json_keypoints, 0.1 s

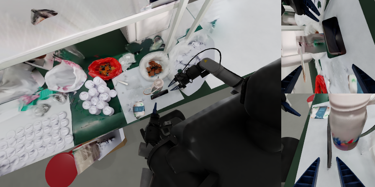R 261 -83 84, -8 81 -58, 98 -5 -21, 34. L 174 116 132, 69 -56 -46, -41 22 -88, 100. Camera 168 230 839, 21 -10 -97, -44 -90 0
{"right": {"points": [271.2, -180.9, 152.7, 234.8, -81.9, 89.3, 287.5, -84.6, 77.8]}, "left": {"points": [91.4, 183.7, 187.0, 148.9, 129.5, 78.6, 198.4, 102.8, 184.5]}}

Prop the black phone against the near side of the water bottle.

{"right": {"points": [272.9, -206.0, 180.1, 232.1, -107.7, 116.2, 294.3, -111.0, 103.1]}, "left": {"points": [91.4, 183.7, 187.0, 148.7, 129.6, 78.1, 198.7, 102.7, 185.0]}}
